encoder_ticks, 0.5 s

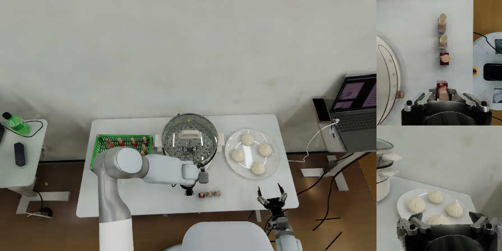R joints -107 69 50 118 12 -4 -7, 389 -383 174, 95 -2 -32, 7 -96 25, 90. L joints 137 85 -68 -94 -88 34 11, 393 2 86, 0 -6 -100, -100 1 0, 22. Camera 76 37 1348, 49 -3 -87, -3 -100 1
835,2838,2619,3386,2187,2001,1966,90,3604,3010,1274,975,1049,2437,2178,22

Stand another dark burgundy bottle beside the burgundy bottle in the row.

835,2838,2619,3386,2187,2001,1966,90,3667,3040,1273,1021,1038,2436,2151,17
